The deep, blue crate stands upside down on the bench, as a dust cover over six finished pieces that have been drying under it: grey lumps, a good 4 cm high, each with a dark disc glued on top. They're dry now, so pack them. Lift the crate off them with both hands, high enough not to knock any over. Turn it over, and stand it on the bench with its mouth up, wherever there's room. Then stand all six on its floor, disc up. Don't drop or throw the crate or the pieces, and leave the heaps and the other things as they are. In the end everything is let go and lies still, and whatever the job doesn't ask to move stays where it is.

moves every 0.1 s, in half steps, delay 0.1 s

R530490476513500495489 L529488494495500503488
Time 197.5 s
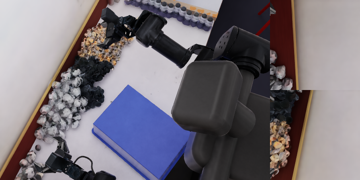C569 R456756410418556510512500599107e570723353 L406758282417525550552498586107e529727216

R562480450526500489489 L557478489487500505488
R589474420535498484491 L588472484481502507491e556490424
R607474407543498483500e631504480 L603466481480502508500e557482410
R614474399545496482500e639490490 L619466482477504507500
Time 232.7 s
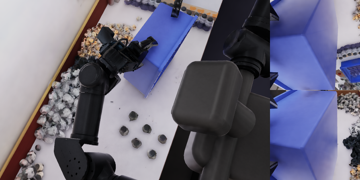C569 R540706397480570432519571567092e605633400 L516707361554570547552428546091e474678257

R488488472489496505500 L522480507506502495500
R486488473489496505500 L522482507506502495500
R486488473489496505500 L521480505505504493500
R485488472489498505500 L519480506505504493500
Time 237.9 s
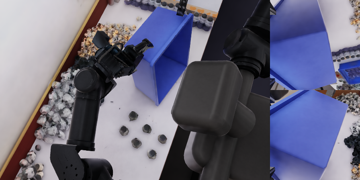C569 R547708398473573437516568572105e615626391 L508705354551569551550428548105e472680246

R592502482544534538500 L400516401506460490500
R589508477551538546500 L402524402507456487500
R570522475551540550460 L404530401507456487500
R549534482552542554460e630596294 L402532402507456487500
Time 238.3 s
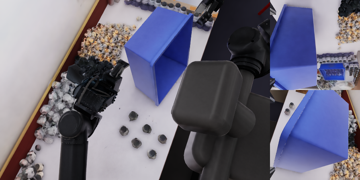C569 R564711395440576475518543588097e640621360 L487709335538562568528422556105e471685217

R524544485551540555460e599638308 L403530404505456488500e547522372
R504548494550540558473 L401532403505456488500e552516383
R495554496549542560486 L402530402507454487500
R495562498552542561494 L399532399505454488500
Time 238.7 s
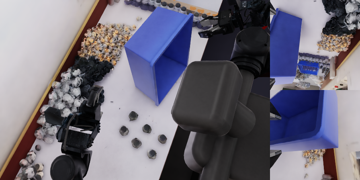C569 R568719394417554514527518595055e655642329 L469714318522556580506418556105e478687195

R496558500540538551500e469662408 L403532399505456488500
R495548503528530542500e466620461 L401532400505456488500
R498530501515514520500 L401534400504456487500
R501518502503506505500 L401534398504454487500e541484449
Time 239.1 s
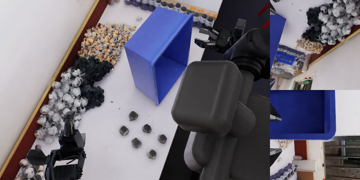C569 R567728394411517542543503590052e651670312 L449719299500550587481415549105e487682179

Re515482533 L414530411503462489500e534492462
R504504503e518472545 L430528426503468492500
R503508496 L460516457500482496500
R505506497 L489508483
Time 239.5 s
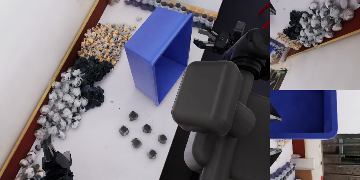C569 R566729394411516543544503590052e652671315 L432724283481548585464416539105e493680172

R505502502
hold
hold
hold
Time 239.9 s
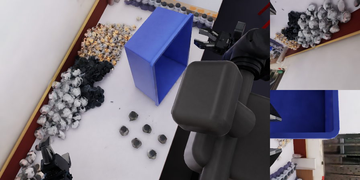C569 R567729394412516544545503589052e652670316 L432724283481548585463416539105e493679171

hold
hold
hold
hold
R486502507500502500483
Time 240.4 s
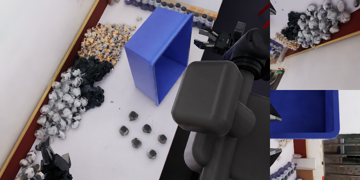C569 R567730394412516544545503589052e652671317 L432724283481549585463416540105e493679171

R472504515501502502483
R452504520502500504489e504516556
R442506527e504518574
R447506518
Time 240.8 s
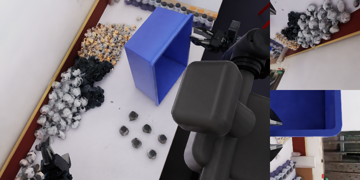C569 R560731399413515546547502588036e652673323 L432724283481549585463416540105e493679171

R456504516502498504500
R475500508502498504465e498510530
R488500504501498502465e501498524
R497502499500498500477
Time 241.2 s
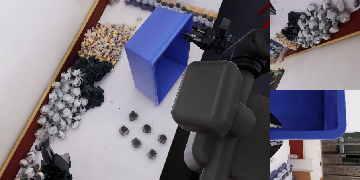C569 R554731401412513545546502589013e652676330 L432724283481549585463416540105e493679171

R501502497499500498489
R501502497499500498488
R499502498500500500488
R487490509495500494490
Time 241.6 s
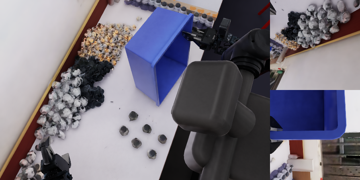C569 R554731401412514545546502589013e653673332 L432724283481549585463416540105e493679171

R473480518492500488490
R456458532484496477490
R441442544479496468490
R434448538480490465490
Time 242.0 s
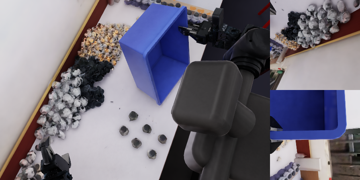C569 R548728408417535543549507587013e653665344 L432724283481549585463416540105e493679171

R434458534481486467490
R443480529480484465490
R448490527482484464490
R455508518482486464490
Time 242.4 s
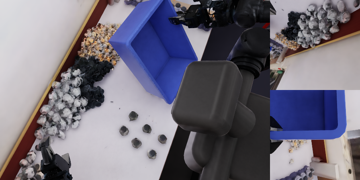C569 R539726414428563527544511589013e646652366 L432724283481549585463416540105e493679171

R456516516482486464490
R458530506482486464490
R459536503484486464490e409508594
R461550495481486463490e399516588
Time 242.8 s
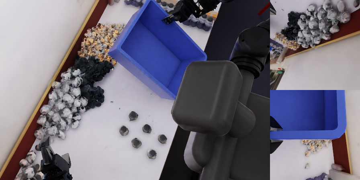C569 R534733415445582513540512591013e633649384 L432724283481549585463416540105e493679171

R456554493482488464490
R453566492482490464490
R457580491483490462490
R460594491482492460490
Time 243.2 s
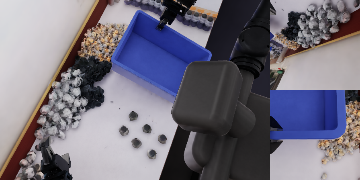C569 R527749414474596496537514592013e606654401 L432724283481549585463416540105e493679171

R460598491483494462490
R470578493487496475490
R478556493493496486490
R491532496496498493490
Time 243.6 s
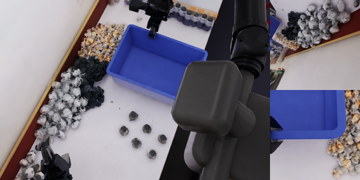C569 R522764414492599488537514592013e584659406 L432724283481549585463416540105e493679171

R495518494
R496506493
R497502495
R497500495
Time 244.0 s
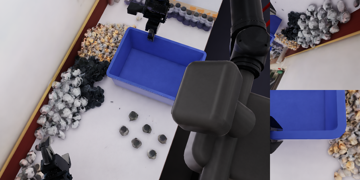C569 R522767414495599487537514592013e579661406 L432724283481549585463416540105e493679171

R497500495
R497500495
R497500495
R498500496
R498500496
R498500496498500501528
R498500496498500501528
R497500499500500500523
R498500501500500500507
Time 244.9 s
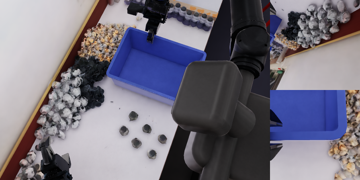C569 R522767413495599486537515592036e579661406 L432724283481549585463416540105e493679171

hold
hold
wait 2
R503462505
R505426509
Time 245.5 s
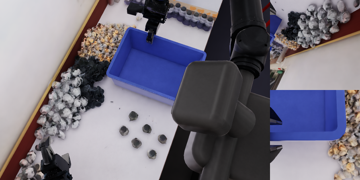C569 R523765413496599485537515592039e581660406 L432724283481549585463416540105e493679171

R487416475505502504529
R477426433506502504529
R472460393505498504520
R469488379506498504506
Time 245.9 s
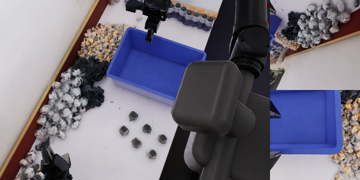C569 R518752402493599490538512592067e585657406 L432724283481549585463416540105e493679171

R477504363505498502500
R478508361504498500500
R478508356504496500500
R476508357504496500500
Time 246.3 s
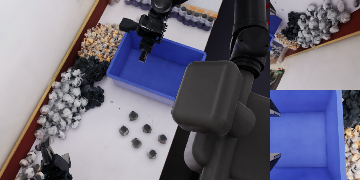C569 R512752375491600495539508592068e580659406 L432724283481549585463416540105e493679171

R478508356504496500500e419510495
R477508354504496500500e401512488
R475504360507496501500
R473506359505496502500
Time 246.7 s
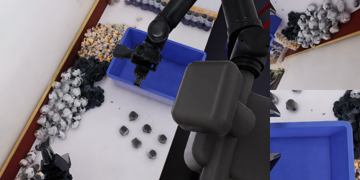C569 R505753348490599501540503592068e564664403 L432724283481549585463416540105e493679171

R481532362504496498500
R480552369504496498500
R493594416e414554438
R503626458e448554448
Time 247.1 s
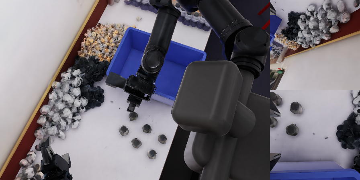C569 R500763324489599502538502592068e545674394 L432724283481549585463416540105e493679171

R509622495
R510604497
R509558500
R509522500
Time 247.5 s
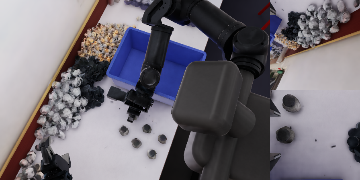C569 R501783324490599503538501593068e539681387 L432724283481549585463416540105e493679171

R502502499
R502502499
hold
R494520501
R486540503
R493548504
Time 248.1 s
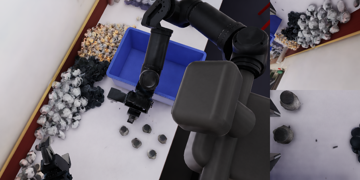C569 R499787324490599503538501592068e538684385 L432724283481549585463416540105e493679171

R500550500
R504542500
R504532500
R504516500502500499460
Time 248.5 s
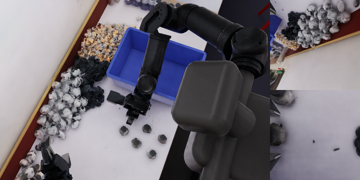C569 R498795324490599503538501592068e537687382 L432724283481549585463416540105e493679171

R504506498502500499460
R502502499500498500468
R501502502500498500482
R501502502500500500482
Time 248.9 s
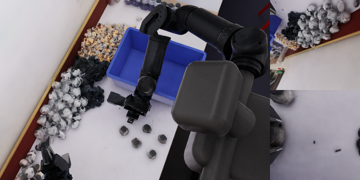C569 R499795324490599503537501593045e537687382 L432724283481549585463416540105e493679171

R501502502500500500482
R501460502
R502418504
R494374501
R490352503
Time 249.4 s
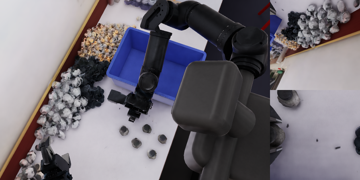C569 R501785324492600504537500593045e539683385 L432724283481549585463416540105e493679171

R491346514
R495348525
R508386572
R521420611e597418562
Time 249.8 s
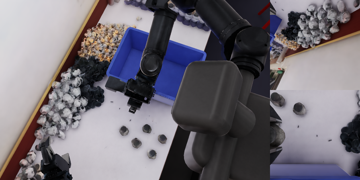C569 R502755330491600503536501593045e548667397 L432724283481549585463416540105e493679171

R535460642e621432557
R537480647
R539494651
R538496649
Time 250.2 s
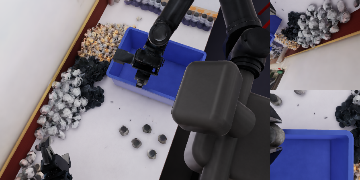C569 R511750357491600502535501594045e570657405 L432724283481549585463416540105e493679171

R539510646503506501490
R540524644503506501490
R533570611
R523606580
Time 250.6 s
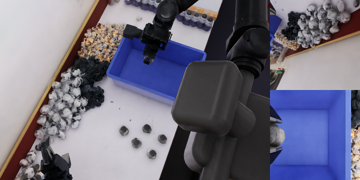C569 R517755382489599504537500593045e584656406 L432724283481549585463416540105e493679171

R522636534
R515646508
R513620491e424534492
R514590493e439528491
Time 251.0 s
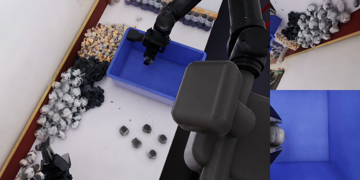C569 R519780390489599504539501592045e577662406 L432724283481549585463416540105e493679171

R505542497
R501512497
hold
hold
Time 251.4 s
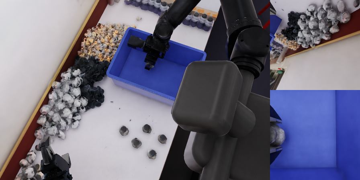C569 R520788389490599504538500593045e570665405 L432724283481549585463416540105e493679171

hold
R497518499
R498534501
R502534499
R505526497
R504514498500498500516
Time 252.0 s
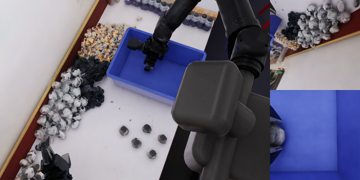C569 R519794389490599504538500592045e567667404 L432724283481549585463416540105e493679171

R502504499500498500516
R502502499500500500513
hold
hold
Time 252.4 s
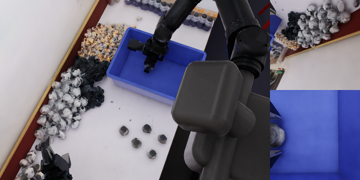C569 R519795389490599504538500593059e567668404 L432724283481549585463416540105e493679171

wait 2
R502462499
R500424500
R493384504
R488362504
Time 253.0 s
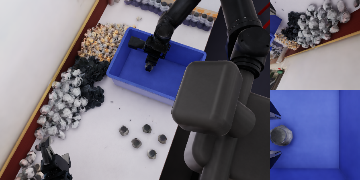C569 R522783388492600504537499593059e574663405 L432724283481549585463416540105e493679171

R484360481498502505509
R481366458500502504509
R484402416499500503506
R484436387
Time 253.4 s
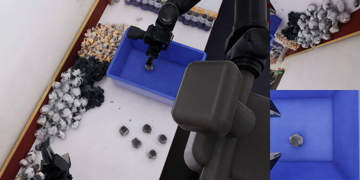C569 R520758380492600504539499592067e582656406 L432724283481549585463416540105e493679171

R494472366
R494490357497496499500
R503500352495496496500e394506491
R501500353495496496500e377512480
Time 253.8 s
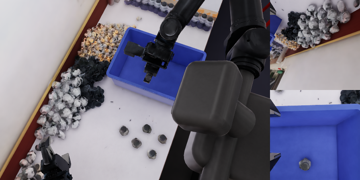C569 R518754356491600504540500592067e574657406 L432724283481549585463416540105e493679171

R505504356498494496500
R502508355498494496500
R506532358497496495500
R504552363
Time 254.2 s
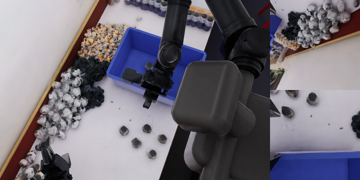C569 R517755328493600503539500592067e549663398 L432724283481549585463416540105e493679171

R508590393
R507616418
R509616457e468568438
R510602477e483552455
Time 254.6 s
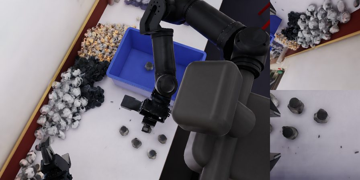C569 R516776308493600502538501592067e533679383 L432724283481549585463416540105e493679171

R506556495
R504518500
hold
hold
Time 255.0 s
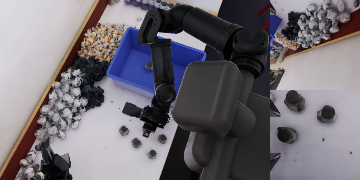C569 R517783308494600502538500592067e532685378 L432724283481549585463416540105e493679171

R492520502
R485540506
R492550506
R499550503
R504540500
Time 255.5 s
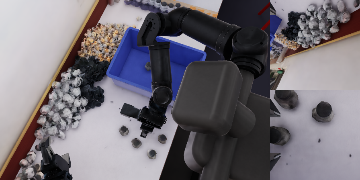C569 R515792308494600502538501592067e531687376 L432724283481549585463416540105e493679171

R503532501
R502518499499498498460
R502506499499498498460
R500500500500500500469
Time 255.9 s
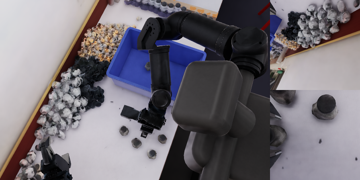C569 R515796308495600502537500593040e532689375 L432724283481549585463416540105e493679171

R500500500500500500487
R500500500500500500487
R500500500500500500487
R500462500
R500424500
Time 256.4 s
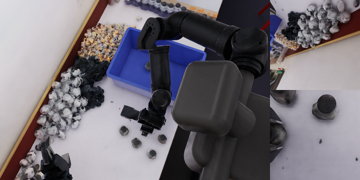C569 R516794308495600502537500593040e532687377 L432724283481549585463416540105e493679171

R494388510
R492368520
R493364535
R495366547
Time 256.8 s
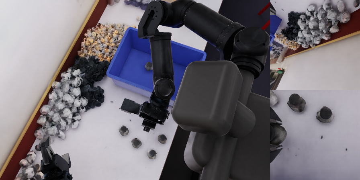C569 R517770311496600502537500593040e535675386 L432724283481549585463416540105e493679171

R505388576
R511406600
R521442624
R524468634
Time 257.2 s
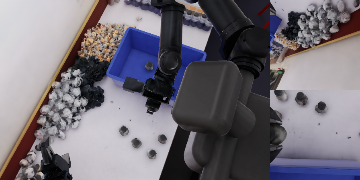C569 R521751329495600501535501594040e553661399 L432724283481549585463416540105e493679171

R529488640501506502490
R530494642501506502490
R530498642503506501490
R529498640502506504490
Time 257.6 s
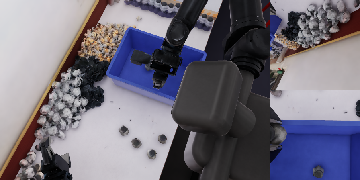C569 R528750352496600501535501594040e578654406 L432724283481549585463416540105e493679171

R527520635502506504490
R528542629501508502490
R522582592500506500490
R517612559
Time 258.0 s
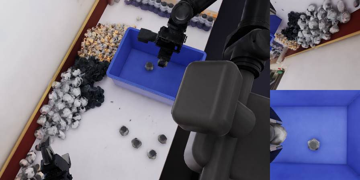C569 R532759380492600502538501593040e594656405 L432724283481549585463416540105e493679171

R520632521
R518638504
R518610495501498493490e398518503
R520580494501498493490e422520497
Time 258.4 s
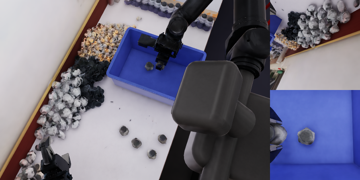C569 R533781383493600502539501592040e583659406 L432724283481549585463416540105e493679171

R511538499
R506514499
R502504499
R500502500
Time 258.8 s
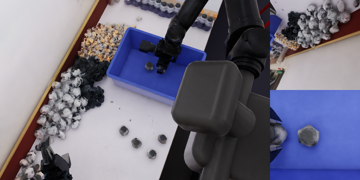C569 R535789383495600502538500593040e574661406 L432724283481549585463416540105e493679171

hold
hold
R500516500
R501534502
R504532498
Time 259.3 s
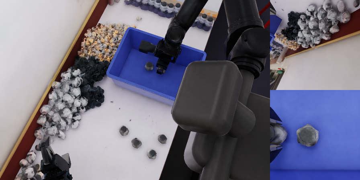C569 R534792383494600502538500592039e573662406 L432724283481549585463416540105e493679171

R504524498
R501512497500498500516
R500506500500498500516
R500502500500500500513
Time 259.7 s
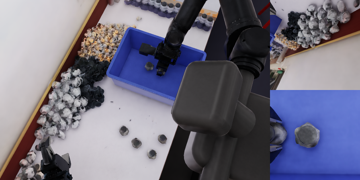C569 R535795383495600502537500593050e570664405 L432724283481549585463416540105e493679171

hold
hold
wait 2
R500460500
R500420500
